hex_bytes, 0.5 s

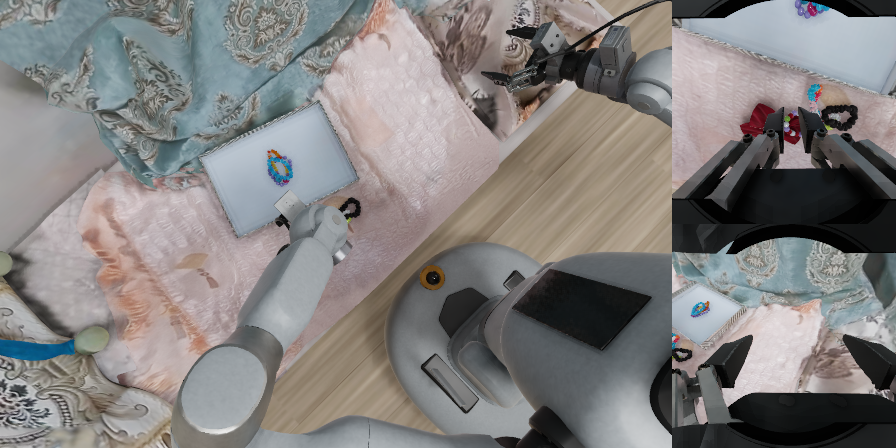R 313 863 448, -70 55 45, 53 -1 85, 98. L -61 1057 126, -10 98 18, 72 -5 69, 18. Camera 1143, 0 99 12, 100 0 0

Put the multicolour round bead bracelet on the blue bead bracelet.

8008008008008008000006A67E983185780A768D19
